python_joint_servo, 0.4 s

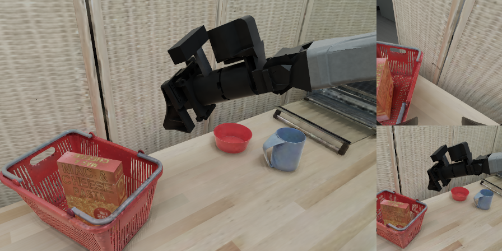R joints 27 92 73 -6 1 -11, 436 207 218, 82 39 -43, 50 -85 17, 66. Camera 4 465 497, 72 -47 -51, -55 -84 1
arm.servo_j([0.464, 1.612, 1.267, -0.098, 0.014, -0.183])
arm.gripper.move(0.066)

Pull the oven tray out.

arm.servo_j([0.348, 1.529, 1.226, -0.207, -0.003, -0.286])
arm.gripper.move(0.063)
